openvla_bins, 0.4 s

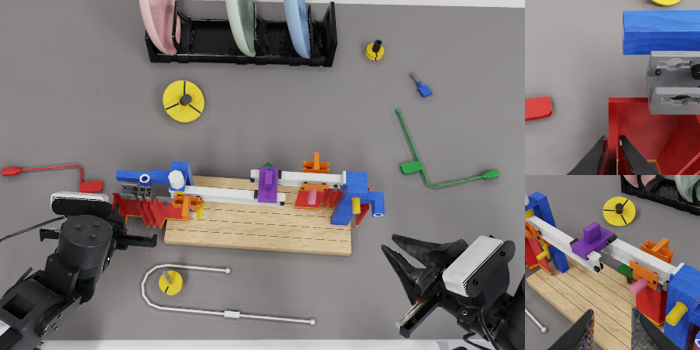R 169 92 606, -64 -46 61, 76 -51 41, 20. L -243 58 782, 2 -46 89, 100 9 2, 4. Camera 853, 4 -42 -91

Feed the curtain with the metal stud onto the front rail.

128 128 128 128 128 128 58 130 128 127 130 126 127 0
